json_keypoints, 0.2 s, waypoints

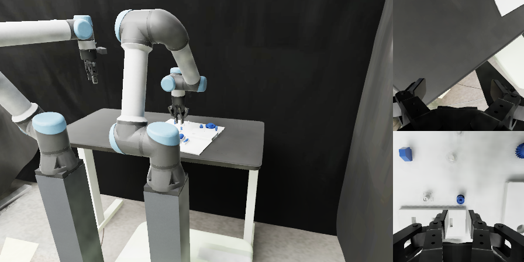R 528 -138 68, 1 0 -100, -18 -98 0, 27. L 330 253 326, 2 1 -100, -67 -74 -3, 85. Camera -807 -576 585, 90 22 -38, 24 -97 -1
{"right": {"points": [527.1, -137.9, 188.0, 532.8, -114.9, 68.0, 524.1, -161.1, 68.0]}, "left": {"points": [327.5, 251.5, 446.4, 295.3, 214.1, 325.0, 365.3, 292.3, 327.8]}}

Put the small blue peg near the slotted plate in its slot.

{"right": {"points": [534.3, -141.2, 182.2, 538.8, -118.1, 62.2, 530.0, -164.4, 62.2]}}
